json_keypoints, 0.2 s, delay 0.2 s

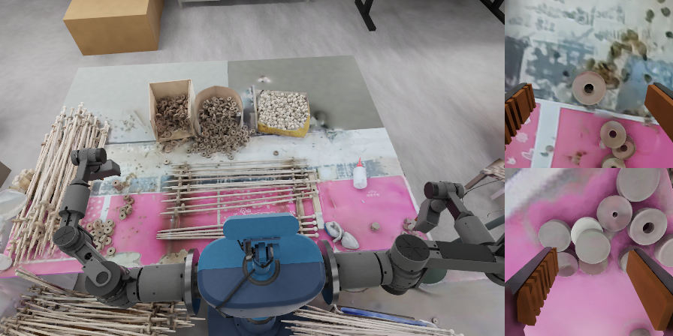R 247 -691 56, -1 -1 -100, -84 54 0, 42. L 547 642 104, 32 6 -95, 21 -98 1, 68. Camera -179 25 1212, 55 -3 -84, -6 -100 -1
{"right": {"points": [248.1, -689.9, 176.2, 273.7, -707.4, 56.2, 221.2, -673.8, 56.3]}, "left": {"points": [509.3, 634.4, 217.6, 556.4, 598.5, 104.4, 538.2, 684.6, 103.7]}}

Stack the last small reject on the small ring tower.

{"right": {"points": [249.9, -688.6, 165.7, 275.1, -705.8, 45.5, 222.1, -672.3, 45.9]}, "left": {"points": [509.1, 634.5, 217.5, 556.1, 598.9, 104.2, 538.2, 684.4, 103.6]}}
